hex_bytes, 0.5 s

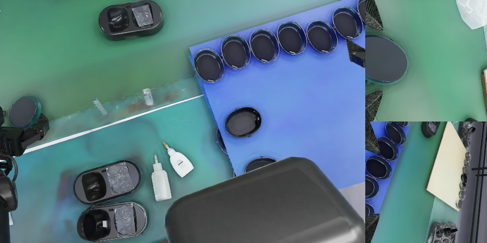R 390 940 368, -52 58 63, 77 1 64, 95. L -424 1167 212, 3 73 68, 100 0 -6, 95. Camera 1168, 0 99 15, 100 0 0

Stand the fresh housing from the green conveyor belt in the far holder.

8008008008008008000008158057F17F5802806999
